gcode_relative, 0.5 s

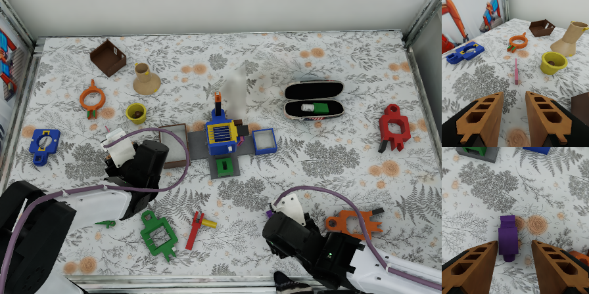R 171 -143 33, 49 14 -86, 35 -94 4, 49. L 360 253 44, 70 50 -51, 57 -82 -2, 30. Camera 5 -2 845, 42 0 -91, -1 -100 -1

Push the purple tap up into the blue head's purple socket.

T1 G91 G1 X4.4 Y2.2 Z-8.9 A0.0 B0.4 C0.2 S49.9
T2 G91 G1 X0.0 Y0.0 Z0.0 A0.0 B0.0 C0.0 S29.2
